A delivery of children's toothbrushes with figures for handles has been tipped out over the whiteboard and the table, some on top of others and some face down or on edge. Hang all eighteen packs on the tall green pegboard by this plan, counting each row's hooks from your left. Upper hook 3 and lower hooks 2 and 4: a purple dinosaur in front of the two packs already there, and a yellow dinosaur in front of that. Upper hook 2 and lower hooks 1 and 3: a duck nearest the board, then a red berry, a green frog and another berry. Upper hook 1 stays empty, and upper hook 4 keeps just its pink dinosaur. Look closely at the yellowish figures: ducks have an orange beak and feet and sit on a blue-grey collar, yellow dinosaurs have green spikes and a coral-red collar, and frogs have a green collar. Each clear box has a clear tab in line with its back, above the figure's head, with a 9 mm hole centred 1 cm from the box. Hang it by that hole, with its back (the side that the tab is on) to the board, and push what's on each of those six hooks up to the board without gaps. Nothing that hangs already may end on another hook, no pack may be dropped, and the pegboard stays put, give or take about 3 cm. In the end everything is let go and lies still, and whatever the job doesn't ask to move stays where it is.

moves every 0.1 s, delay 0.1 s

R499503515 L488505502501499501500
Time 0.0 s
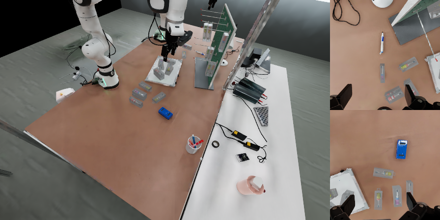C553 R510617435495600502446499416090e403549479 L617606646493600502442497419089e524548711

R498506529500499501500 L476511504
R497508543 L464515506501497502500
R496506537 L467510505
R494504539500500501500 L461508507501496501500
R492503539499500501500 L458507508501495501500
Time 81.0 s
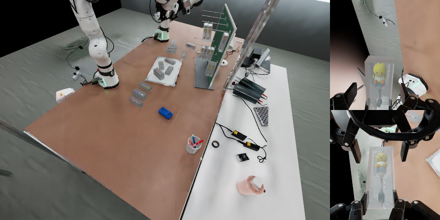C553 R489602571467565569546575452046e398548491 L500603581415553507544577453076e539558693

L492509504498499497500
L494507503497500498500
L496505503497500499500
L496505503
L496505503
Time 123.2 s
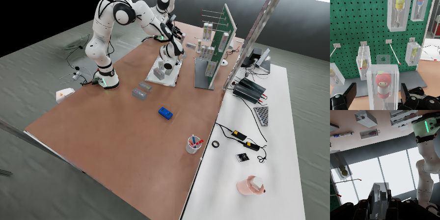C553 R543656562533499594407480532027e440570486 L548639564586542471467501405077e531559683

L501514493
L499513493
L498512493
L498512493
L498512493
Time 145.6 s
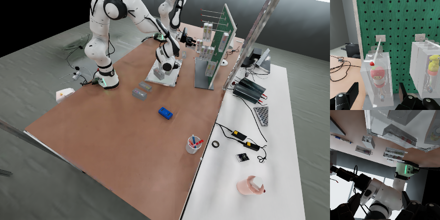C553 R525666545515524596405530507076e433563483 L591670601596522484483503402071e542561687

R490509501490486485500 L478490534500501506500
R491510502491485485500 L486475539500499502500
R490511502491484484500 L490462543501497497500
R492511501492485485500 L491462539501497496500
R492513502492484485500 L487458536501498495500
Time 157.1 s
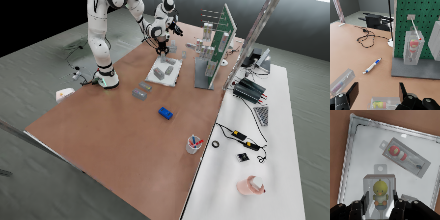C553 R506691567515599503599485495046e419558509 L556661630584554496494503400071e484551724

R515447495504515492490 L463517521499499516500
R516447496504515492490 L464518521499499516500
R516448496505515492490 L463518520499499516500
R516450497505514492490 L465517519498499516500
R518449498506514492490 L463519519498500517500
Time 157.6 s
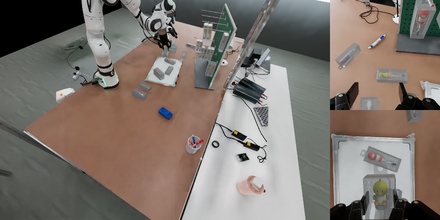C553 R513674567527596505594475475046e412554504 L542670636572569499497502400071e486550729

R520449499507515491490 L463521519498500518500
R520452500507514492490 L466519517498500517500
R522452502508514491490 L466521517498500517500
R524452503508514491490 L465523516498500517500
R524455503507513491490 L466523516498500517500
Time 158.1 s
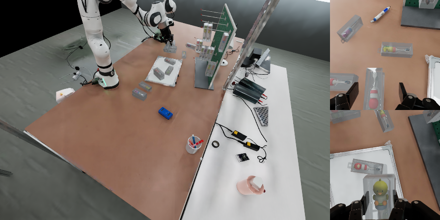C553 R519659567538592507584469456046e407551501 L529679640556583500498501400071e490550732

R525455503507514491490 L469530515499499518500
R526454503508515490490 L472537514500499519500
R525457503508514491490 L477539513501499518500
R526455503508515490490 L482531511502499514500
R528452503509516489490 L486520508502499510500
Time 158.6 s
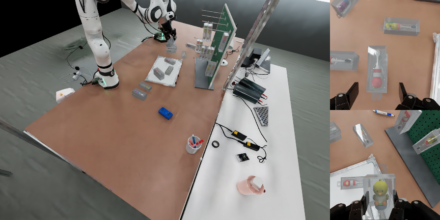C553 R527647568550586508571465439046e405550499 L521689644541591498499499400071e493549731

R524459503507513491490 L490511504501499507500
R525458503508514490490 L493505502500499505500
R528455503508515488490 L494502502500499504500
R532451503510518485490 L495501502500499504500
R533449504511519484490 L496501502500500503500
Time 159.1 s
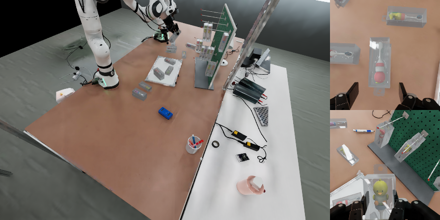C553 R534634569562578506553464423046e404550499 L519693645536593500500500400071e495548727

R534451504511519484490 L497501502
R535452505511518483490 L497501502
R537455504511518483490 L498501502
R539458504511518482490
R541461504511518482490 Le505499501
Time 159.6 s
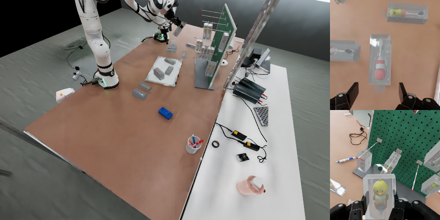C553 R543619570578562502527469409046e405550499 L517693645534594500499500400071e496548727

R542463505511518481490 Le505499501
R542464506511517481490
R542464506511517480490 L502499500
R542466506512515479490 L503499500
R541468505512514479490 L503499500
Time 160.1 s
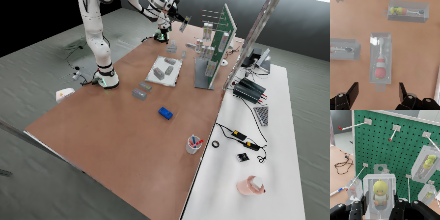C553 R553610572590543494503480402046e409552503 L517693645533594500500500400071e497548728

R534474504509510484490 L503499500
R532477502509509485490
R530478501509508486490
R529479500509508486490
R525481500506506488490
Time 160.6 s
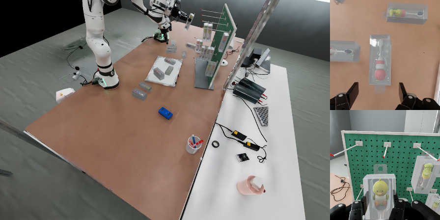C553 R561605573595528490491495401046e413555507 L518693645534594500499500400071e497548728

R523485500504505491490
R521487499501504494490
R520488498500504496490
R520489498500503496490
R521490498500503496490
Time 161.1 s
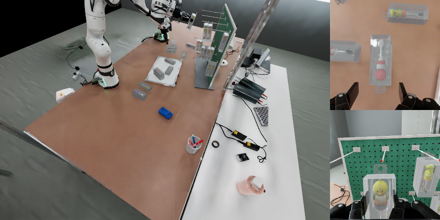C553 R565605573597523489488500401046e416557509 L518693646534594500499500400071e497548728

R519489499500503496490
R517488499500503496490
R514487500500502497490 Le505499499
R513486499499502497490 Le505499499
R512486499499502497490
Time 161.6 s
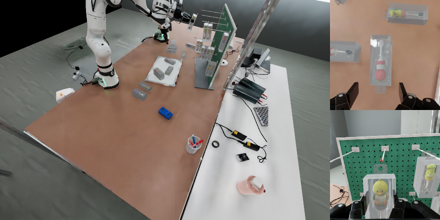C553 R567606573597523488488500401046e417558510 L518693646534594500499500400071e497548728

R512486499499502497490
R511488499499502497490
R508493499
R505497499
hold
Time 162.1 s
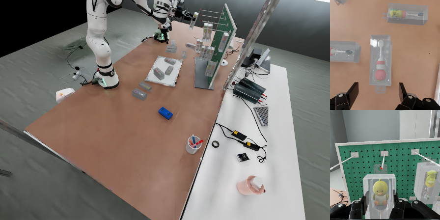C553 R570603572597520487486501401046e418559511 L518693645534594500499500400071e498548728

hold
hold
R498499499
R498499499
R498499499
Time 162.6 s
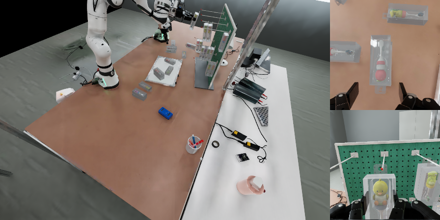C553 R571603573597520486486500401046e419559512 L518693646534594500499500400071e498548728

R498499499
R498499499
R498499499
R498499499
R498499499
R498499499
R498499499
R498500499
R498500499
R498501499
R498501499
R498501500
R498502500
R500502499
R502502498
R503502498
R504503498
R504503498
R505504498
R505504498
R505504498
R505504499
R506504499
R506504500
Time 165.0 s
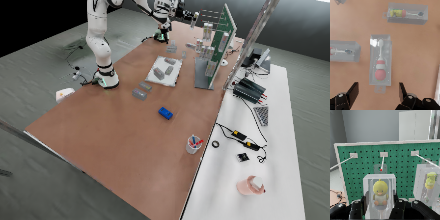C553 R571602572597519486485500401046e419559511 L518693645534594500499500400071e498548727

R505505501
R505504502
R504503503
R504502504
R504502504
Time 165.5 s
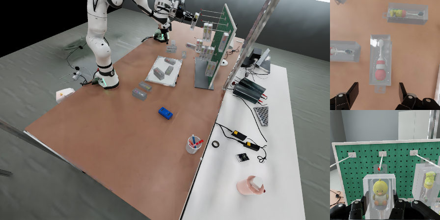C553 R571603571597520485485499401046e419559511 L518693645534594500499500400071e498548727

R504502504
R504501504
R505500503
R505498503
R504498502
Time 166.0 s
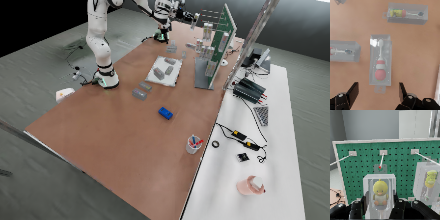C553 R572604571597520486486499401046e420560512 L518693645534594500499500400071e498548727

R503499501
hold
hold
hold
hold
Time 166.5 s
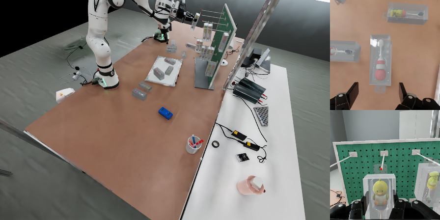C553 R573604572597520486486500401046e421560512 L518693645534594500499500400071e498548727

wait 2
R500500500
R501500499
R502500499
R502501499
R502501500
R502501500
R502501501
R503501501
R503501501
R502502501
R502501500
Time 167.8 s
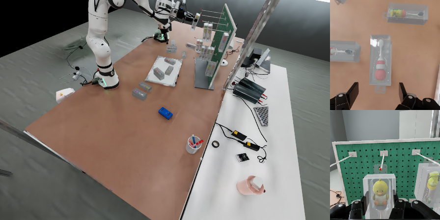C553 R574604572597520486486500401046e421560512 L518693645534594500499500400071e498548727

R502501500
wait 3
R501501500
hold
R501501500
R501501500
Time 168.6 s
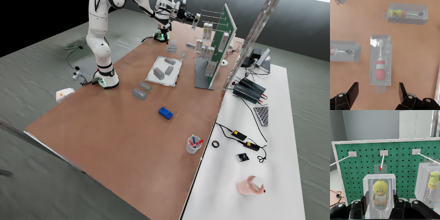C553 R574605571597520486486500401046e422561513 L518693645534594500499500400071e498548727

R501501500
R502502500
R502502500
R502502500
R503503500
R503503500
R504504500
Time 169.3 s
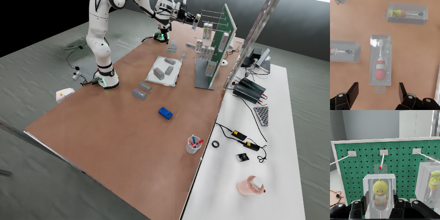C553 R575605571597520486486500401046e422561513 L518693645534594500499500400071e498548727

R504505499
R505504499
R505503499
R506503500
R506502500
